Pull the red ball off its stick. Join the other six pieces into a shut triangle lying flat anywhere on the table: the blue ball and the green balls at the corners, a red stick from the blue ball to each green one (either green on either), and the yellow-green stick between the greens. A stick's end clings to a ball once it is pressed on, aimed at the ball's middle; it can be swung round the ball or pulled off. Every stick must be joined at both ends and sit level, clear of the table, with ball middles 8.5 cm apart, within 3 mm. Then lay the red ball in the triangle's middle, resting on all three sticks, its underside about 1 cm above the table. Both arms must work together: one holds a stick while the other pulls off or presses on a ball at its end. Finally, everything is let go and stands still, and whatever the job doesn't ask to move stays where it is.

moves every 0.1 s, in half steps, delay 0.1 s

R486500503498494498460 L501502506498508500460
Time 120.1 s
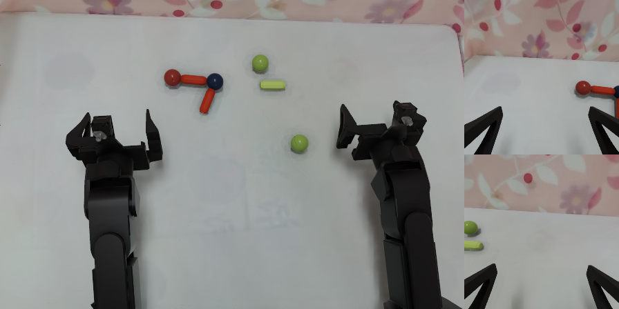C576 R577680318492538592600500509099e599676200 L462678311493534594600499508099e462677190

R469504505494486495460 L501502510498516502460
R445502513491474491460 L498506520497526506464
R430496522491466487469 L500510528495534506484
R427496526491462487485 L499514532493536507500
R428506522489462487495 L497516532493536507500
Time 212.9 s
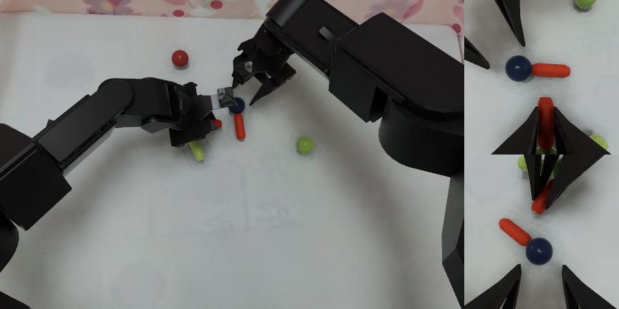C576 R519693325460582459429500570045e566609294 L505694311556582509517500401016e425625261

R493518483
R491518483
R488522479
R486522479
R487516483
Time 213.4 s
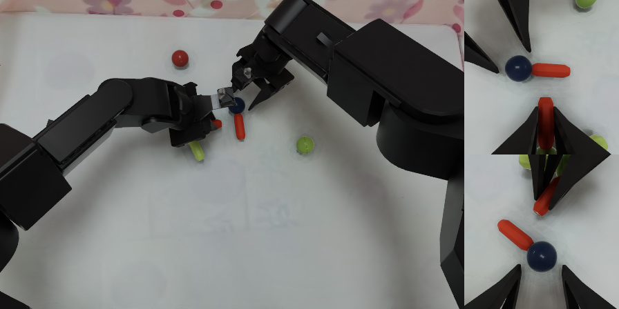C576 R518696324460582459429500570045e566610294 L505694311556582509517500401016e425625261

R491510487
R495508490
R495508490
R493508489
R495508490
R497508492
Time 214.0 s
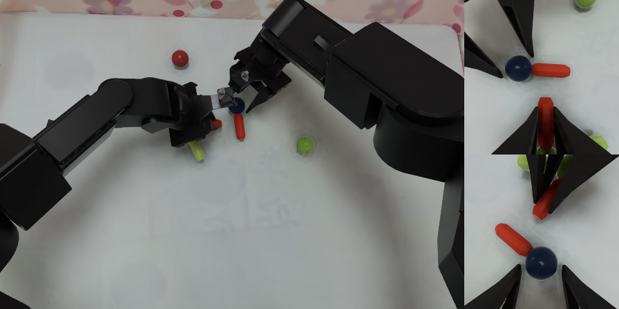C576 R517697323459581458429500570045e565611293 L505694311556582509517500401016e425625261

R496504496
hold
hold
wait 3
R498498498
R494498495
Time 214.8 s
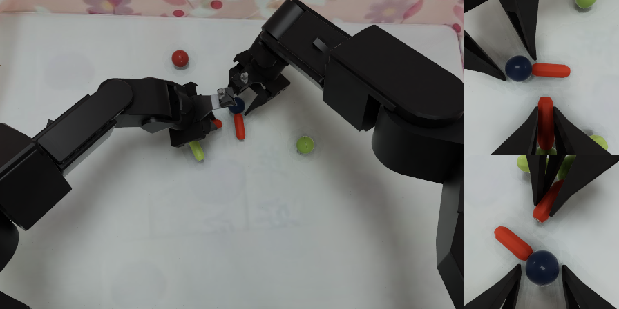C576 R517698322458581458429500570045e565612293 L505694311556582509517500401016e425625261

R494496495
R498498496
R498498496
R498498496
R498498496
R498498496
hold
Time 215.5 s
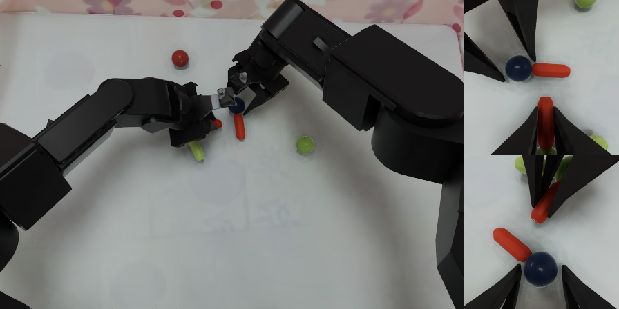C576 R516698322458581458429500571045e565612293 L505694311556582509517500401016e425625261

hold
hold
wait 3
R502500500502500498492
R502500500502500498492
R500496500500500502484
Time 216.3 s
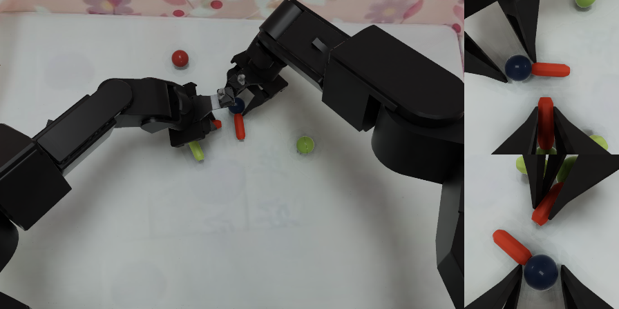C576 R516698321459581458429500570039e565612293 L504694311556582509517499401016e425625261

R502498502500502502484 L504500500
R504500502500502500484
R504500502500500500492
R504502502500500498492
R504502502500500498492
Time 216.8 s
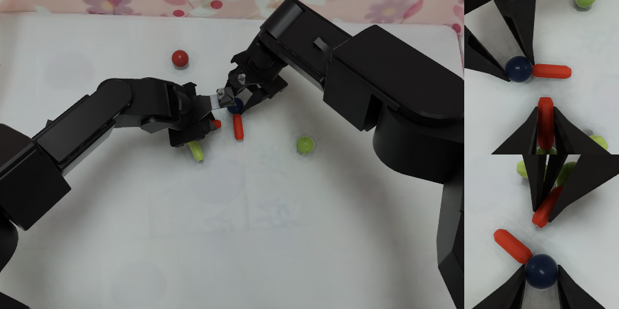C576 R515697321458580458429500571033e566612293 L504694311556582509517499401016e425625261

R502502502
R504500496498502502490
R507498493493504507490
R512494483484508517490
R516496475480510522490
R513504469478510524490
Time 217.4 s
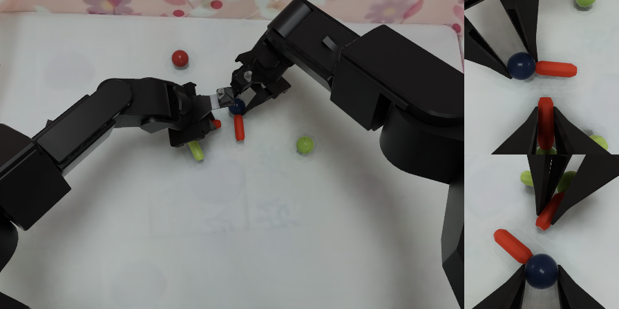C576 R516696320451574455431499573033e569613293 L504694311556583509517500401016e425625261

R507506466476510524490
R500504472480508520490
R502504480486508517490
R505502490491506511490
R505502490493504507490
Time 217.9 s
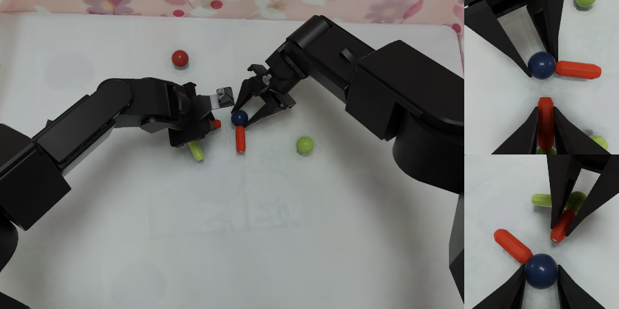C576 R517696314437557448436500577033e576618292 L504694311556583509517500401016e425625261

R503502494
R502502496
R502502496
R502502498
hold
R502502498
hold
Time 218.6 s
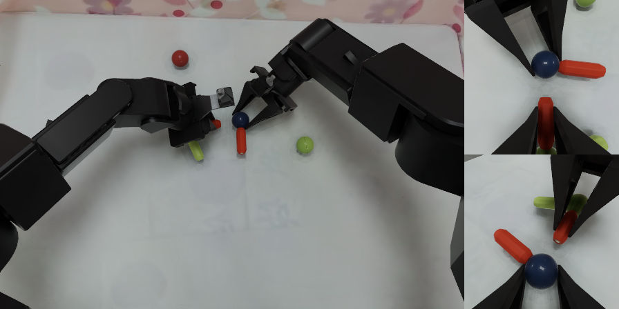C576 R517696313435555448437500578033e577619292 L504694311556583509517500401016e425625261

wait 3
R494502499
R488502499
R484504499
R480502498
R474500496
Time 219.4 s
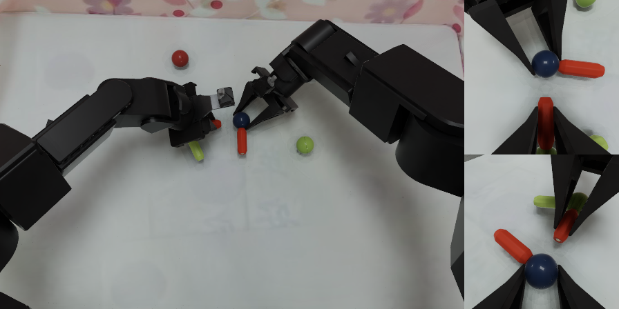C576 R518696313434555448438500578033e577619292 L504694311556582509517500401016e425625261

R472498494
R478498494
R484500497
R484500497
R486502497
R484502495
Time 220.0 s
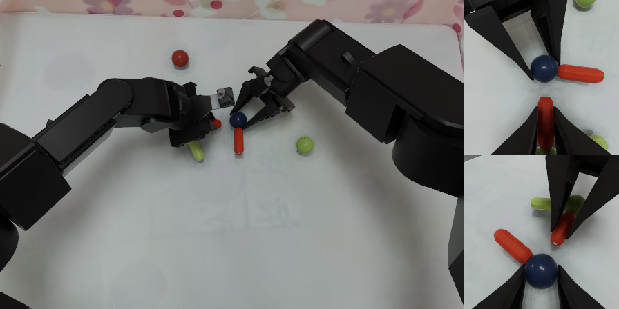C576 R516696313434555448438499578033e576619292 L504694311556582509517500401016e425625261

R488502495
R496500498
hold
hold
R494500501
R488500499
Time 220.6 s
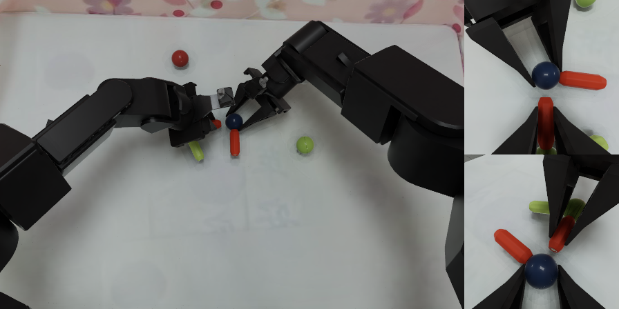C576 R514696312434554448437499578033e575620291 L504694311556582509517500401016e425625261

R486500499
R484498497
R480498496
R478498494
R481496492
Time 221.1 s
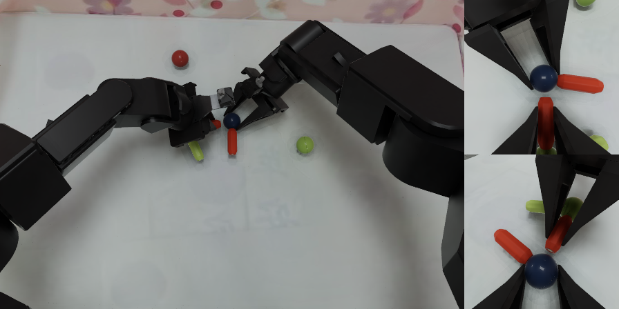C576 R513697313435556448438500578033e573620291 L504695311555583509517500401016e425625261

R485494493
R485494493
R487496493
R485494493
R487496493
R486496495
R488496495
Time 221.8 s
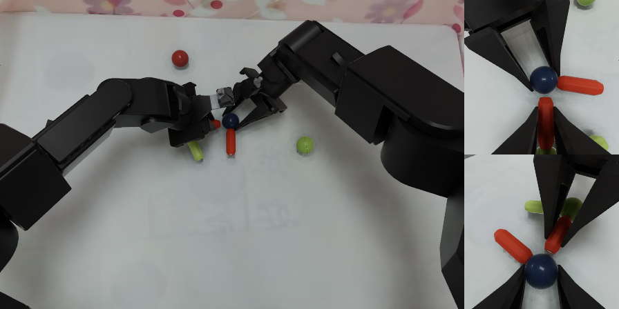C576 R512697313435555448438500579033e572620291 L504695311555583509517500401016e425625261

R494496497
R498496500
hold
hold
hold
R498498500500500500514
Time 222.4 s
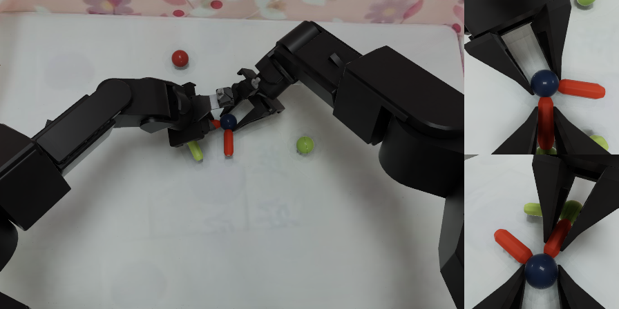C576 R511697312435555448438500578033e572620291 L504695311555583509517499401016e425625261

R498498500500500500513
R500498500500500500510
R510504505
R513506507
R513506507
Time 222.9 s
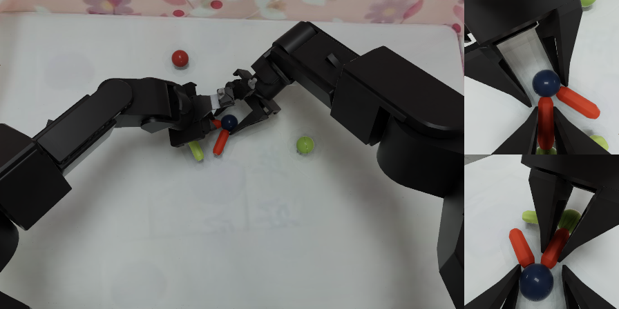C576 R509696311434554447437499578045e571620291 L504695311556583509517500401016e425625261

R521498514
R528490519
R534478525
R547470536
R545478534505502494500
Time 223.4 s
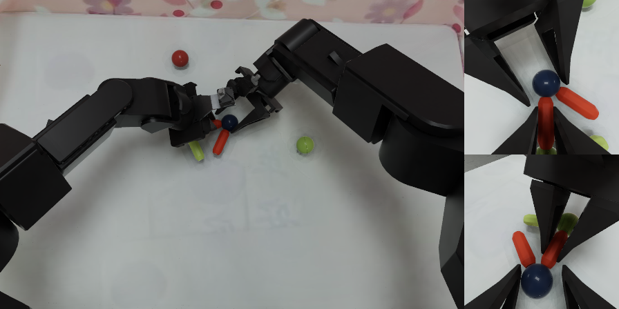C576 R511693312433552446437500578045e572619292 L504694311556582509517500401016e425625261

R536488523
R523498510
R519502508
R519502510
R517502510
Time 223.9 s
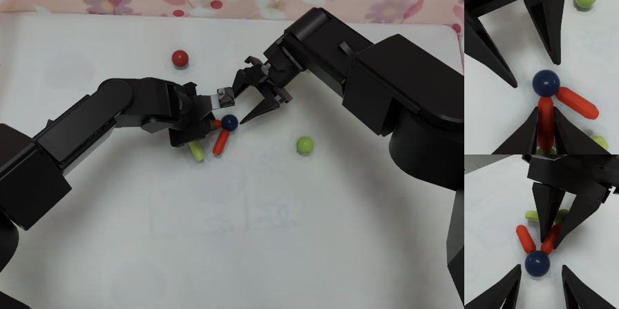C576 R514690315434553447438500578045e574616293 L504694311556582509517500401016e425625261

R517502510
R517500510
R515500509
R511500507
R504502500
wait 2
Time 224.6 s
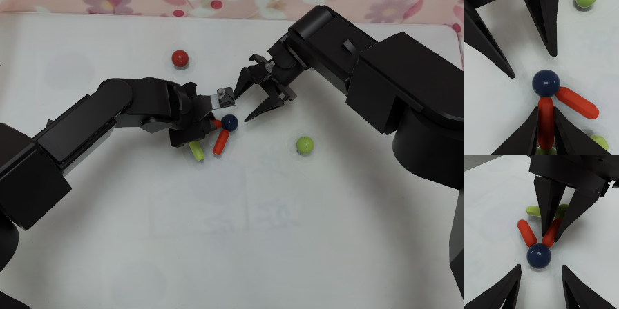C576 R516690316434554448438500578045e576616293 L504694311556582509517500401016e425625261

R504496500500506500500
R508494501500514498500
R514482499500526502500 L502498502500496500490
R516480495500532502500 L504498504500490498490
R516482483498534504500 L512496505501482494490
R512484481498534504500 L514496505501476494490
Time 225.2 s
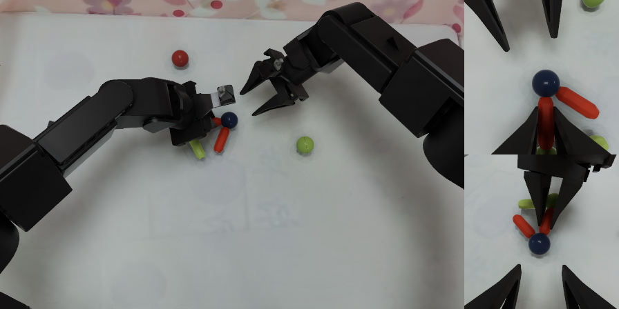C576 R521688319430562464455501589045e593619290 L505695313555583513522500403016e425626260

R509478485500532504500 L512494505501476494490
R515478491502532502500e579540449 L512492505503476492490
R517480491502528500500e568524458 L509492507503474494490
R521488486502524496500 L510494505500474496490
R508492481500520500500 L512494505500474496490
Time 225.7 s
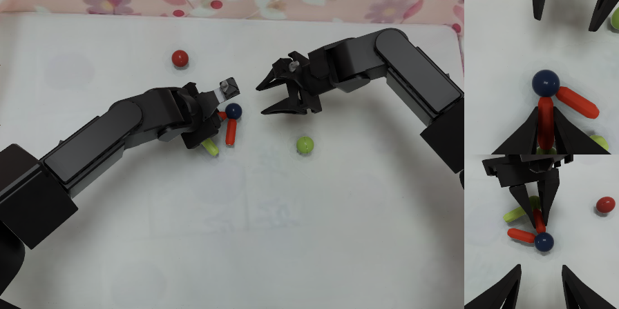C576 R526684320424564488485500599045e613631279 L507695315552581527545501411016e425631256

R504494478500514502500 L515492507500476496490
R501492488500508502500 L520494504500478498490
R501492492500506502500 L526496504500480496490
R498496496 L528496502500486496490
R499500492 L518500504502488498490
